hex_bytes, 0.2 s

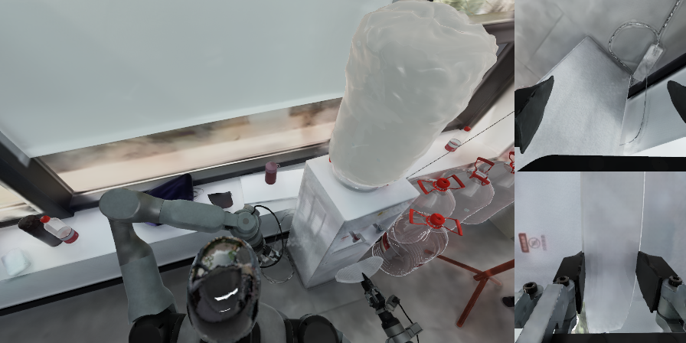R 456 1073 298, -33 1 95, 2 100 -1, 36. L 39 959 342, 28 96 0, -82 24 51, 92. Camera 1529, 0 77 64, 100 0 0

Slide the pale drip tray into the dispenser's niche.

81B80C86B8117F180EFFF800800800800800800009
